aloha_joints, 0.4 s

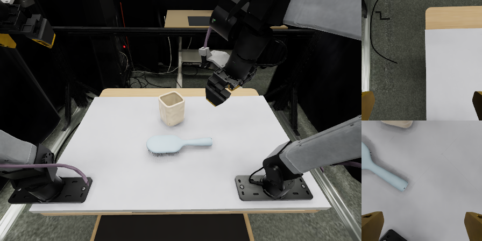R joints 38 69 70 -75 3 -7, 191 -173 195, 25 12 -96, 69 -72 9, 76. L joints 13 76 98 -84 6 12, 269 354 307, 48 1 -88, -1 -100 -1, 94. Camera -198 -43 473, 71 -2 -70, -1 -100 1
[0.225, 1.324, 1.707, -1.471, 0.108, 0.213, 1.00, 0.662, 1.200, 1.222, -1.315, 0.060, -0.122, 0.81]

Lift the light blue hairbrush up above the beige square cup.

[0.225, 1.324, 1.707, -1.471, 0.108, 0.213, 1.00, 0.812, 1.283, 1.149, -1.230, 0.048, -0.240, 0.80]
